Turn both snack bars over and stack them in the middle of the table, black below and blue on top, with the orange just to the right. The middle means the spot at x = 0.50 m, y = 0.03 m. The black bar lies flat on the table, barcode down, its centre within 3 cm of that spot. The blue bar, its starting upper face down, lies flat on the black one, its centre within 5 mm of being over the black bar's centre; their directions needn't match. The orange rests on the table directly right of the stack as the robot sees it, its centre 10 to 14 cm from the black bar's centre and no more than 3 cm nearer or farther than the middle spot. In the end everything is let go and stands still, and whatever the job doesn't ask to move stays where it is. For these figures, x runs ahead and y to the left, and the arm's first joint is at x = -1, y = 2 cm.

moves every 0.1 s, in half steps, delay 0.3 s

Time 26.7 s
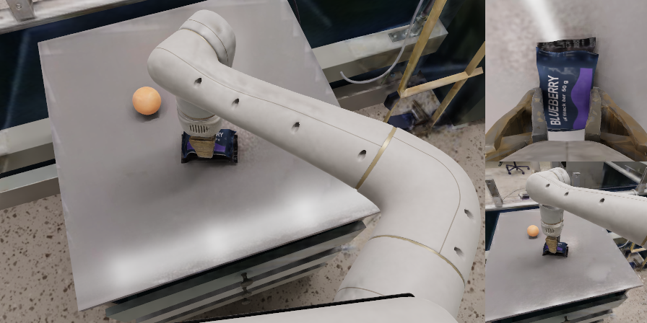C566 R481680342500600502509498600050e544607270

R502508500
R502506500
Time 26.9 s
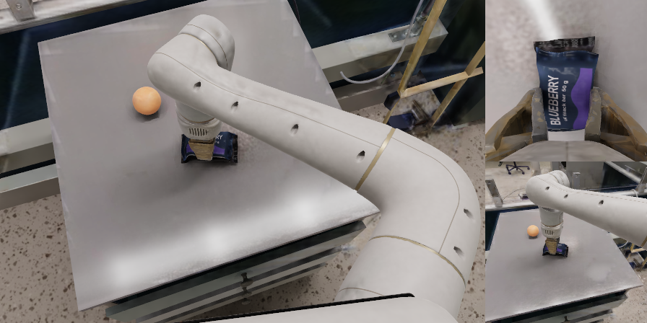C566 R481682341500600502509498600050e544607270

R502504500500502498514
R502504500
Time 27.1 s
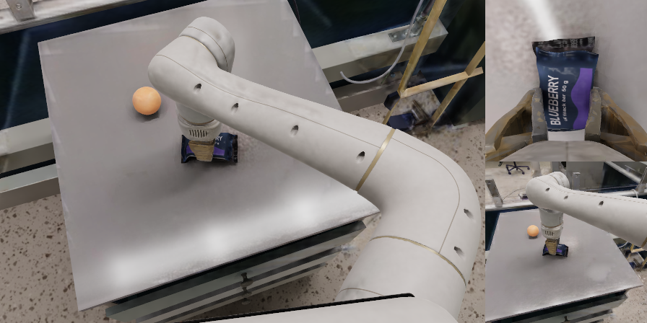C566 R481682341499600502509498600050e544607270

hold
R502502500500500500491
